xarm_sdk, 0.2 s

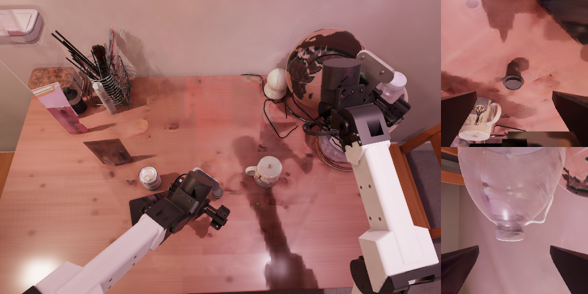R 528 -355 377, 54 -79 -28, 82 57 -3, 87. L 357 35 100, 39 -28 -88, 59 80 0, 87. Camera 150 6 865, 43 -2 -90, -2 -100 1
right.set_servo_cartesian([528.5, -354.9, 377.2, -174.1, 73.6, 130.7])
right.set_gripper_position(842)
left.set_servo_cartesian([357.4, 34.7, 100.3, 179.9, 28.6, 143.5])
left.set_gripper_position(845)

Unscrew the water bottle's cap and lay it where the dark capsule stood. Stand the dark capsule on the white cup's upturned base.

right.set_servo_cartesian([526.6, -358.0, 379.0, -174.5, 74.0, 129.6])
right.set_gripper_position(846)
left.set_servo_cartesian([357.3, 34.7, 100.3, 179.8, 28.6, 143.5])
left.set_gripper_position(847)
